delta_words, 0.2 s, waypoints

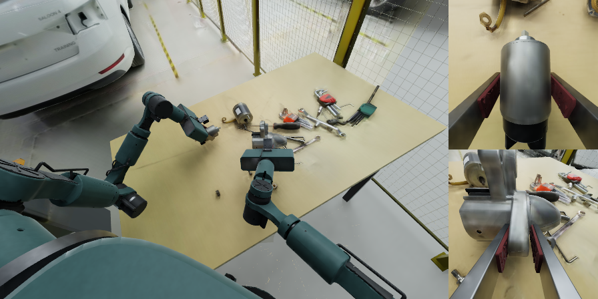R 73 581 410, 19 57 80, 98 -10 -17, 19. L -161 594 520, 42 88 21, 47 -1 -88, 49. Base. Head 29 56. Camera 650, -13 80 58, 99 16 0

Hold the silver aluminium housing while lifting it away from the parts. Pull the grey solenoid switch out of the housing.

R right 2 up 1 away 1 tipright 1 close 19 L right 1 down 10 near 1 tipaway 0 close 44 B500500500 E500500
